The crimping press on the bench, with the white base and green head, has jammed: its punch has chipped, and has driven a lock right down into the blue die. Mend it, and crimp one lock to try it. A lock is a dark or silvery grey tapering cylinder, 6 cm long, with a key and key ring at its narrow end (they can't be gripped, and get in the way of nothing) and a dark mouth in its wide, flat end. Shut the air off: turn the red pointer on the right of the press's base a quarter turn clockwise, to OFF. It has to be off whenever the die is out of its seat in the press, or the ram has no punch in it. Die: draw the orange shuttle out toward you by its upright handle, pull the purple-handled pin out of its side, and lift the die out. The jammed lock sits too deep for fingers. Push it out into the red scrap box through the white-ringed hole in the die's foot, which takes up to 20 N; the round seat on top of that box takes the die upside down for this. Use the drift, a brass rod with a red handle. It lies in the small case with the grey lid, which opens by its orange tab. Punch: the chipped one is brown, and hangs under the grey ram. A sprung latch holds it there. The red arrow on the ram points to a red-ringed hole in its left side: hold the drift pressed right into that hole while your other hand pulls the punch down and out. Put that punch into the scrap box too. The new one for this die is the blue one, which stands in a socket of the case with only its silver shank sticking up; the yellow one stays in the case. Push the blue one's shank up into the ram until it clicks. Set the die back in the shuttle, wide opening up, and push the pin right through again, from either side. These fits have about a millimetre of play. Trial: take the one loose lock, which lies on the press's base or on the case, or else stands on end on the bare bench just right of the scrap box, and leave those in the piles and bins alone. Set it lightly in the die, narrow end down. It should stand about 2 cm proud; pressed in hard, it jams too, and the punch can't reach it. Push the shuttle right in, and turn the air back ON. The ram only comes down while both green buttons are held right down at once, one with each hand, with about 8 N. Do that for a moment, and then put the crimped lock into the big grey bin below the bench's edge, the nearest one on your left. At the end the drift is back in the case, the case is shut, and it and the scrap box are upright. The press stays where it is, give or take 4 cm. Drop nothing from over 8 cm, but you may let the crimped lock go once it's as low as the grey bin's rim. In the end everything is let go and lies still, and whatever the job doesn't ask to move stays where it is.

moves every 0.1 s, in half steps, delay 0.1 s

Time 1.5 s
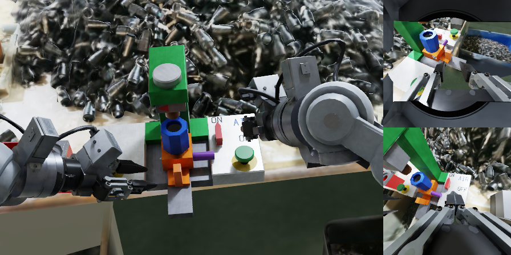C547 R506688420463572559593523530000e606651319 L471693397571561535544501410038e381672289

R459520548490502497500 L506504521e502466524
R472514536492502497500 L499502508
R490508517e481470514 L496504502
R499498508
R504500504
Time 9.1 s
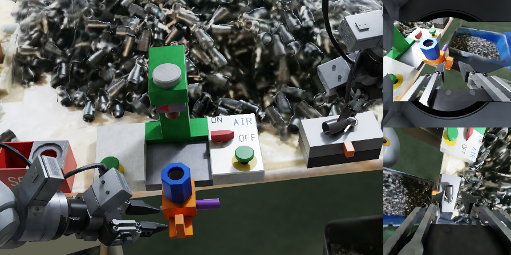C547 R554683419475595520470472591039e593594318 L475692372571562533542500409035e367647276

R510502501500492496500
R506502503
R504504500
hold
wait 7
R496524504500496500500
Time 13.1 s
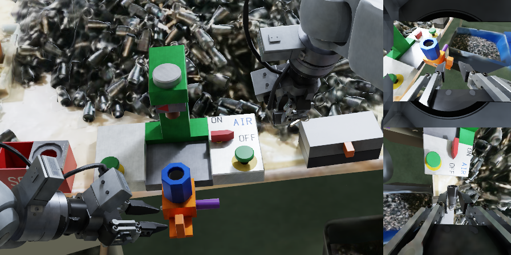C547 R526691424483595526493473596026e581599326 L475692372571562533542500409035e367647276

R494554497
R496554496
R498554496
R500554496
R500534496e510522505
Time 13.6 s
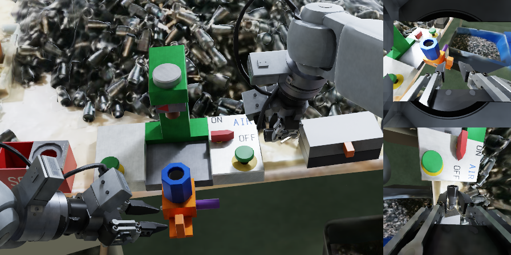C547 R526704424483595525493473596026e580604329 L475692372571562533542500409035e367647276

R500512498e510514501
R496498500
R496498500
hold
hold
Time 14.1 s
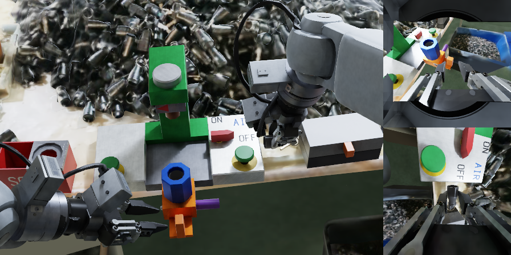C547 R526706423483595525493474596026e581606329 L475692372571562533542500409035e367647276

R500510500
R500520500
R500526500
R500524500
R500518500
R500512500
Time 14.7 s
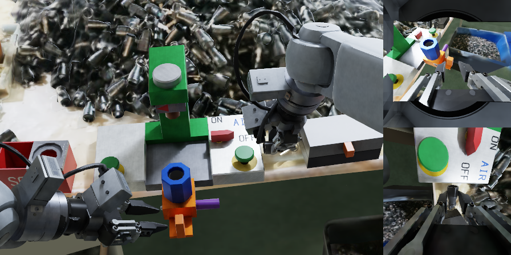C547 R526710423483595525493474596026e581608330 L475692372571562533542500409035e367647276

R500506502
hold
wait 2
R500502500502500500514
R502502500502500500513
R502502496500500500511
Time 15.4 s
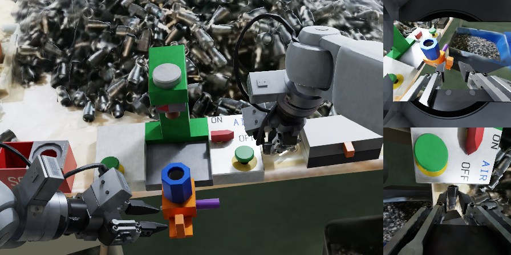C547 R526711424482595526493473596034e581609330 L475692372571562533542500409035e367647276

hold
hold
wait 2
R505474492
R509448487
R512432483502500500500
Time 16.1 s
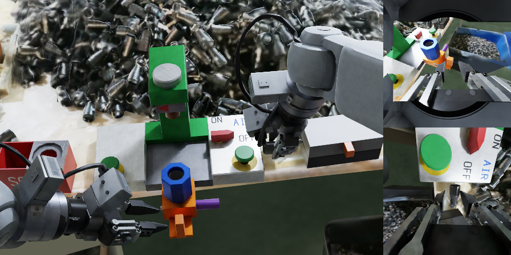C547 R527707422483595526494473596037e585607327 L475692372571562533542500409035e367647276

R512436479506498501500
R524448462524496502500e592474442
R533458447540496506500e631486416
R525474424541492510500
R520482422543488508500
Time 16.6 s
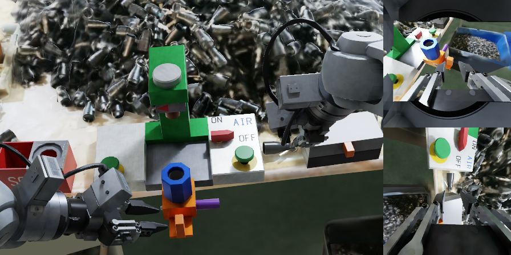C547 R535694417480586546495452587037e603602315 L475692372571562533542500409035e367647276

R527490424545490508500
R529494428545492508500
R536502439545492508500
R543510450543492508500
R559526468543494510494
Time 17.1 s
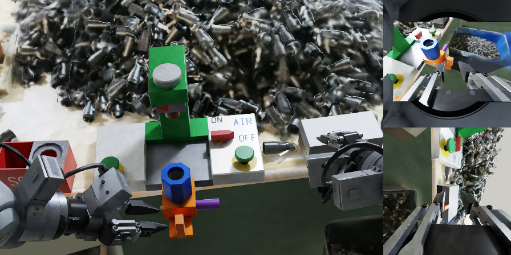C547 R547689403470552580494415552037e630615289 L475692372571562533542500409035e367647276

R568540480543496510494
R571546491535498507492
R566544498532498505495
R554530503524500504500
R542532502514500501500e502522498
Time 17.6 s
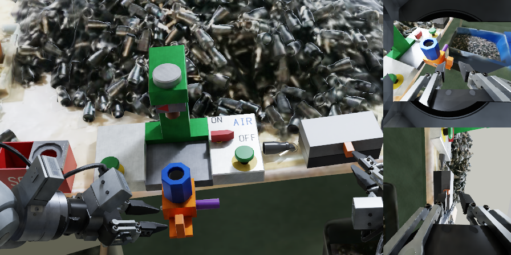C547 R561696401464520591499402520029e637627277 L475692372571562533542500409035e367647276

R522514502506500501500e502514498
R514506503
R502498504
hold
hold
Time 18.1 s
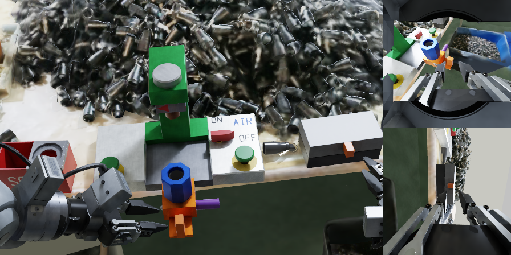C547 R563697402464517592499402518029e637629278 L475692372571562533542500409035e367647276

hold
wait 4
R492506521
R484510543502504500500
R481506546
R484508539
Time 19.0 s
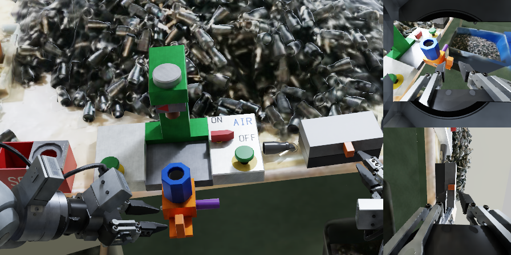C547 R561699408466516592500402517029e634628285 L475692372571562533542500409035e367647276

R491506535
R491502535
R494500520
R499498508e502508498
Re505508494
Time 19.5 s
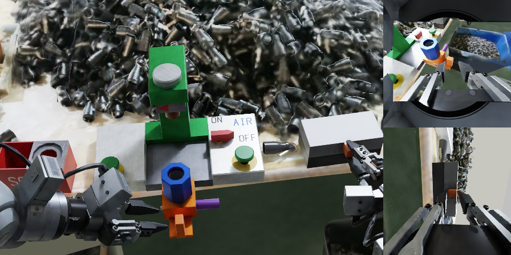C547 R559700414466516593500401517029e631628293 L475692372571562533542500409035e367647276

hold
hold
hold
R502484502488502497500
R501472506474502496500
R497456514470504497500
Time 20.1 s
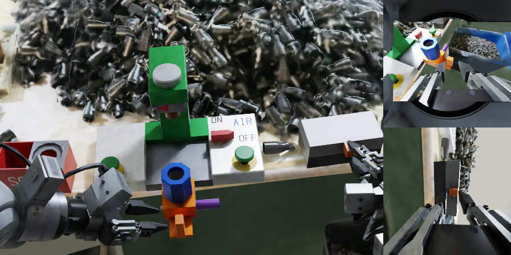C547 R560699415468527591497404527029e631626291 L475692372571562533542500409035e367647276

R492454517470504499500
R492452523472504497500
R491454527472502495500
R493456531470504495500e481468526
R495458534470504495500e475468534
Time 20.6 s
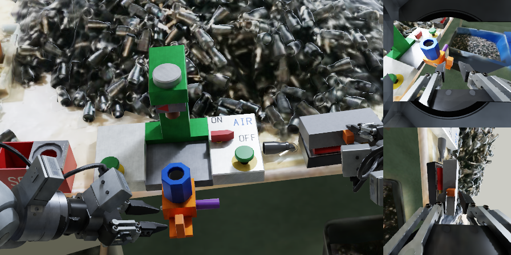C547 R559693419473555579495417556029e629617292 L475692372571562533542500409035e367647276

R494460538472504495500
R498464540473504493500
R498468540473504493500
R500470542471504493500
R500476544471504493500
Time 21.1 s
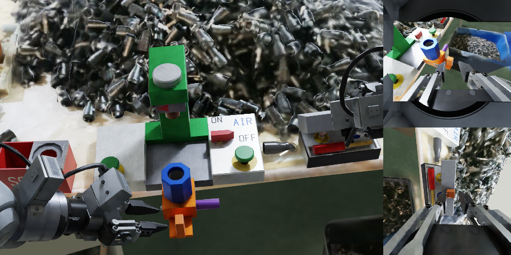C547 R557688425479578559493438578029e616608305 L475692372571562533542500409035e367647276

R501478548471506493500
R504486547471506493500
R503490549471504493500e409508574
R503494553476506494500e409522570
R502496558484506494500
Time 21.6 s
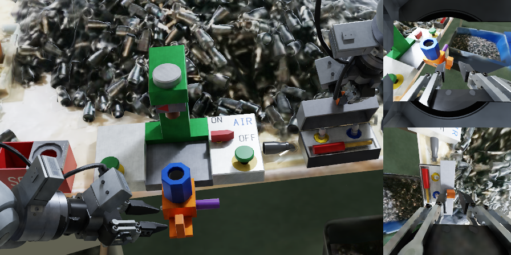C547 R556686435486592536491463592029e597605321 L475692372571562533542500409035e367647276

R503498536492504497500
R504496518
R504496504
hold
R496500500
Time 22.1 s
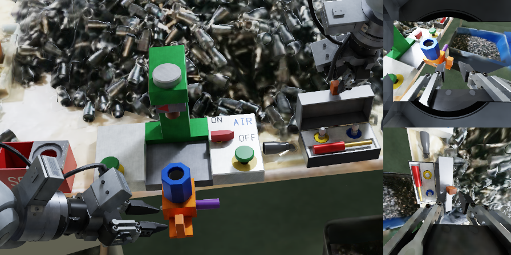C547 R557686440488594533492466594029e588607327 L475692372571562533542500409035e367647276

R496500500
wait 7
R501474494
R503446486
R477444466497500508500
R449464443493500515500
R421502422484496521500 Le498478502
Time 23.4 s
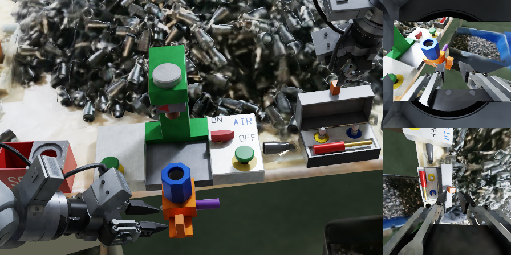C547 R553678433483594530495469595029e591604324 L475692372571562533542500409035e367646276

R408524415482494524500 Le498474502
R404536412481496526500
R404540412481496526500
R404540410482496524500 L501498512511488485509
R404540410482496524500e535544495 L500494526521476470509
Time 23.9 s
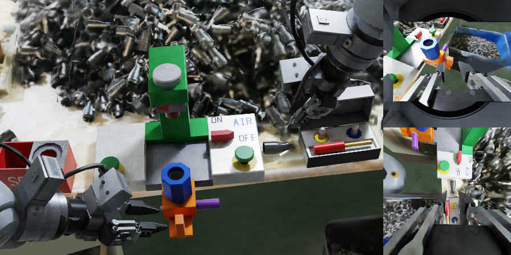C547 R528685412460591514498484599029e598607321 L475690374573556539546503411037e366645274

R404538410481496526500e532554497 L498506518522476464516
R402536410481496528500 L502500516526478464512
R415532420484496523500 L500504518523476466517
R430530431486496519500 L502504518524476464512
R450520451491498513500 L502504518524476464517
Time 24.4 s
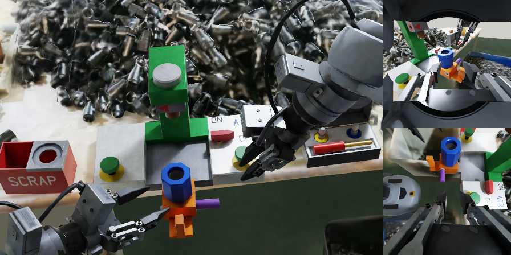C547 R505693391441581500497498600029e604617321 L474688382573518566567504426060e364652266

R467516467493498507500 L502508518521476466512
R484506482 L503508510512486481507
R495502493 L502512500
R500500500
hold
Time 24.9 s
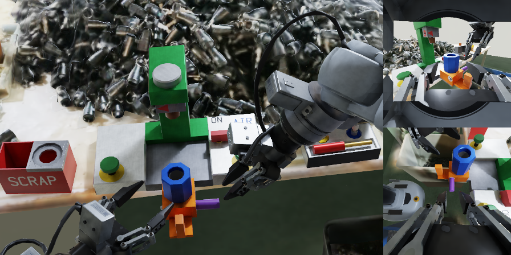C547 R501695387438578497496501600029e604620321 L474690384566501575575500434071e367659268

hold
R484520498 L518510518
R468538497 L537522536
R467540493 L537520536
R474530494 L523514532
R480524498 L521506530
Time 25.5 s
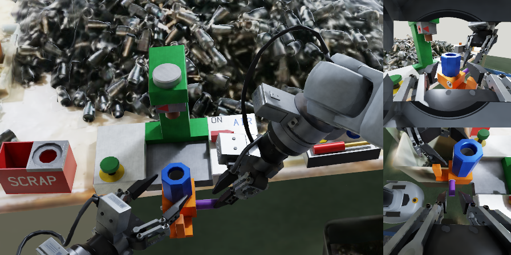C547 R496701387438579497496501600029e601622323 L481693391567501575575500433071e370663274

R482522498 L523500528
R490512499 L512498517
R498504502 L503500506
R500500502502500502471 L500500502500500500460
R500500502502500502471 L500500500500500500460
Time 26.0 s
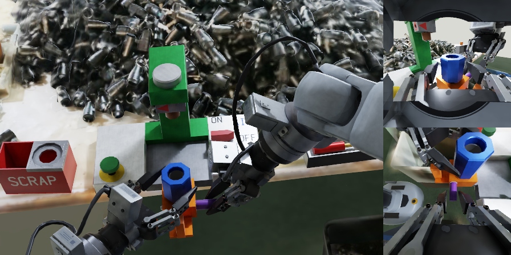C547 R493704386438578497496501600023e600624325 L483693394567501575575500433066e372665278

R502500500500500500482 L502500500500500500460
R502500500500500500485 L502500500500502500460
R500500500500500500485 L502500500500502500460
R500500500500500500485 L502500500500500500460
hold
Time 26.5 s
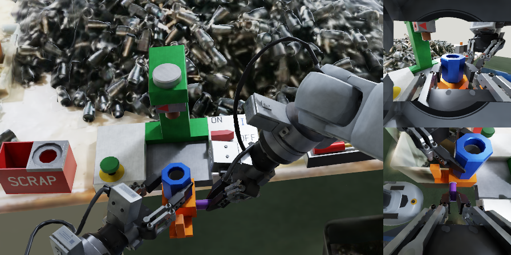C547 R493704386437578497496501600016e601624324 L483693394567501574574501433049e372665279

hold
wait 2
R524500500
R544500502
R558500504
R556500503
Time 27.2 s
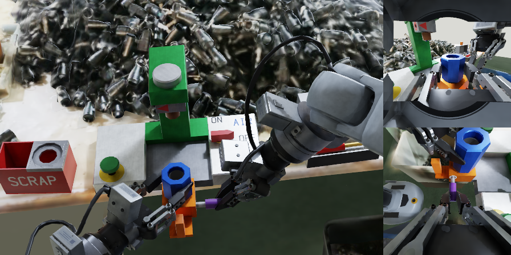C547 R500704387437578497496501600016e604624322 L483693394567501575575501433049e372665279

R558500502
R558500504
R554494503e528510479
R552490505e526510480
R530462505 L500486498
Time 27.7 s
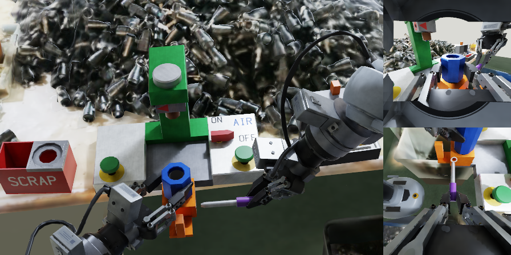C547 R513703387437578496496501600016e610624318 L483693394567501575575501433049e372664278

R512438503 L500472498
R499450506 L500458500
R498480502 L500450500
R502500498 L500450500
L500452500
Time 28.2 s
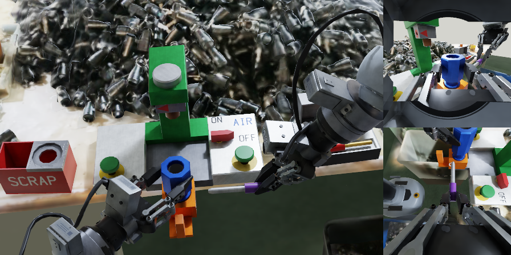C547 R514695388437578497496501600016e611622316 L484687394567502574574500433049e371663278

L498466502
L496482502
L496492502
L496492502
L496492502
L496492502
L498492502
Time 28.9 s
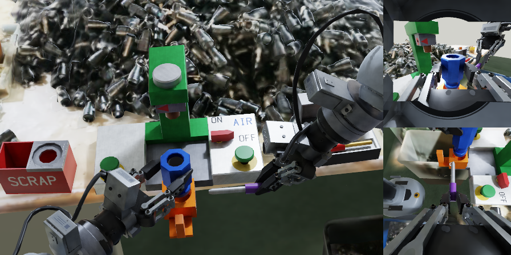C547 R515695388437578497496501600016e611622316 L484683394567502574574500433049e371661278

L498494502
L498496500
L498498500
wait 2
L490496501509498511490
L480494502516496522490
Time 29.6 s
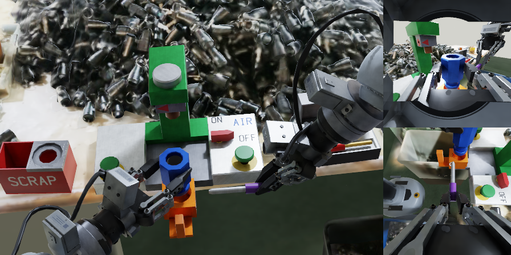C547 R515695388437578497496501600016e611622316 L483682394567501575575505434049e370660277

L468494501523494532490
L462492498528494541490
R482504522500514500490 L460490500530492543490
R464506545500526500490 L462490500530492543490
R453506550500528500490 L462492498528494543490
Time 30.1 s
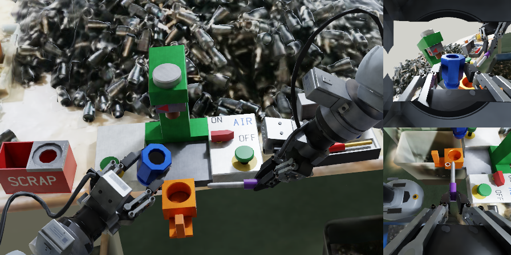C547 R513695391438578502504501600016e611623317 L474679395561504579570543443049e367656273

R453504552500528500490 L458492500528492543490e489494473
R457504554500530500490 L458490502530492543490e491496473
R457506554500530502490 L460490500530492543490
R455508554500530502490 L458490502528492543490
R455508554500530500490e459496528 L458490502528492543490
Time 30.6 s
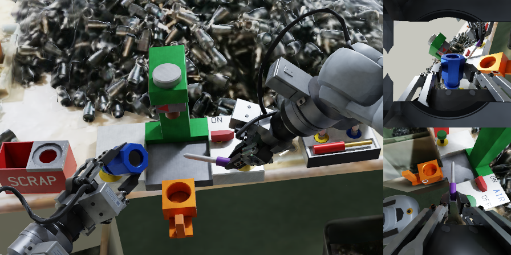C547 R501697406441578520534501594016e603625323 L462676395554505584544583467049e365652266

R452514538500520500490e457490526 L457492504530492543490
R459524526500512498490 L457494504528494545490
R463534512500506498490 L457496508526496547490
R462538502 L455496512526496547490
R470532499e473488513 L454500516522496546490e496500484
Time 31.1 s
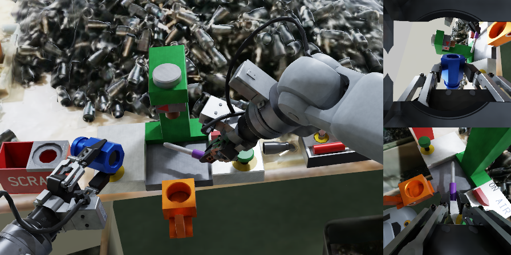C547 R490703412444578526543501590016e595625328 L453673396549504587505600493049e363649262

R480526502e475478510 L452502518520496548490e498500484
R499522506 L454500520520496548490
R501520506 L454504522517498550490
R500510504 L455504526515500552490
R500508502e488474503 L453506528513500551490
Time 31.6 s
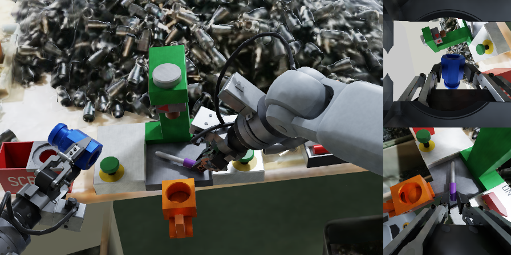C547 R487707412443578526543501590016e591624330 L444674399546511588463593507049e362647260

Re484466502 L455506528511498551490
R506502505 L455508528511498551490
R504502504500502500515 L459506528511502551490
R500502502500502500515 L459506528511502551490
R500502502500500500512e488476501 L459504530511500551490e503506510
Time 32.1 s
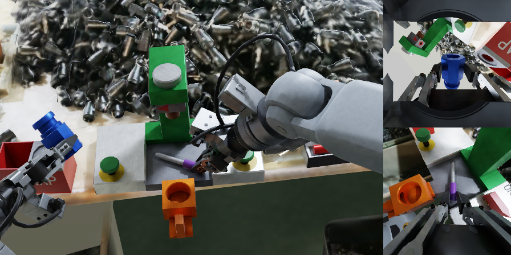C547 R487708412443578526544502590021e589620330 L434677405539524589424563517049e362645261

Re484472500 L461506528511500551490e503508512
R504504502 L463506529511500549490
R504502504 L461508528511500549490
R512488497 L465504525510502543490
R523472492e513466485 L470504521509502537490
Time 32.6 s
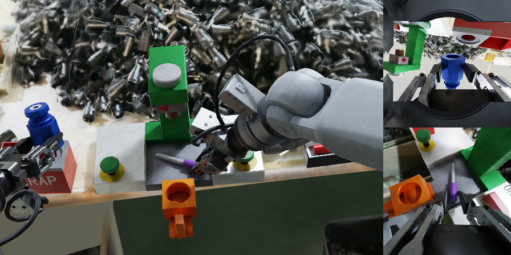C547 R488707411443578526543502590029e589614329 L424679412527532591404516523049e363645265

R535450487500500498500e522450476 L478502518507500527490
R544442484502498496500 L485500513504500518490
R561440492502492480500 L493500507503500508490
R576446501500486462500 L495496506
R577442519502484456500
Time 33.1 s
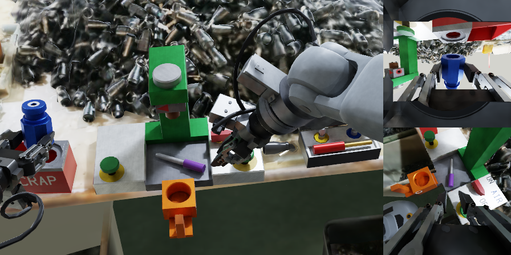C547 R501694407453586521538497593029e588602324 L421679414522532592403501523049e364644266

R582448530503484452500e417414490
R584454530503484450500e404422491
R587454532505484450500
R592470529503484450500
R590486523503484450500
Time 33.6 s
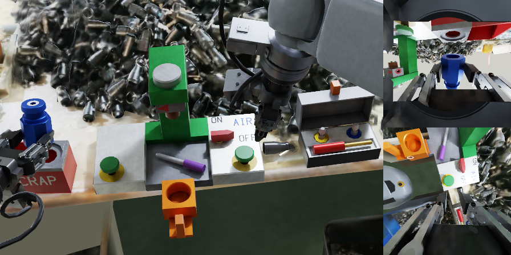C547 R522684412491598517518485597029e570587322 L421679415522532592403501523049e364644266

R595512517501482450500
R599530514501482452500
R589540511500486458500
R578542503498486462500e489522515
R554532501499488472500e499522514
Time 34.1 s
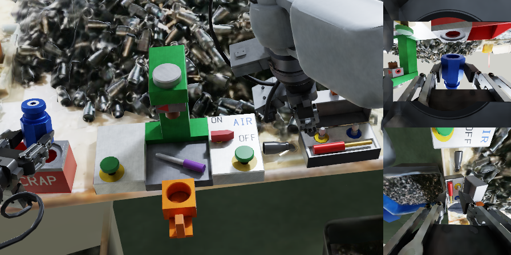C547 R547690416529594519496481598029e559586323 L421679415522532592403501523049e364644266

R528526497497494486500
R512512501501496492500
R504506502
hold
hold
